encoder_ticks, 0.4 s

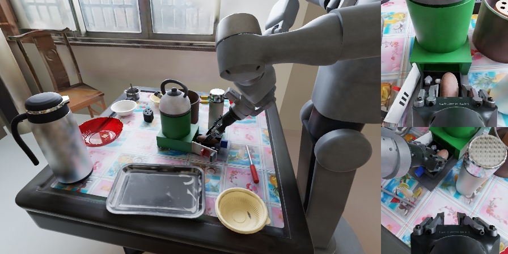R joints 40 23 -115 138 104 -28 38, 289 -188 130, 29 19 -94, 56 -83 0, 25. L joints 169 83 -81 -101 -132 -31 -65, 429 -57 39, 62 -6 -78, -9 -100 1, 50. Camera 352 675 599, 16 -81 -57, -98 -20 0
2499,2305,741,3617,3232,1731,2483,25,3966,2996,1130,896,551,1697,1305,50

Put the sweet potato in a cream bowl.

2523,2320,712,3617,3239,1748,2478,26,3976,2990,1138,899,558,1696,1309,0
